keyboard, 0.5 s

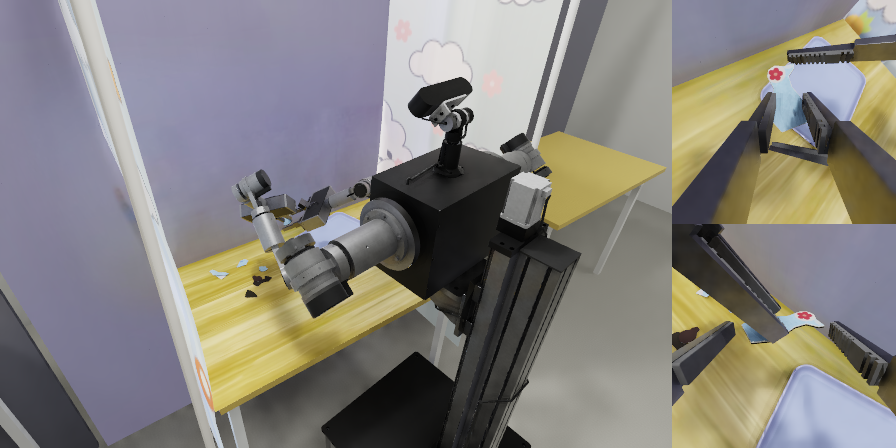R -162 791 1178, -78 56 28, 23 -15 96, 78. L -173 778 1168, 31 71 64, 94 -31 -10, 22. Camera 940, 0 56 83, 100 0 0

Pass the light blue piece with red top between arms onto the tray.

R> d1 f1 l1 x25 L> x3
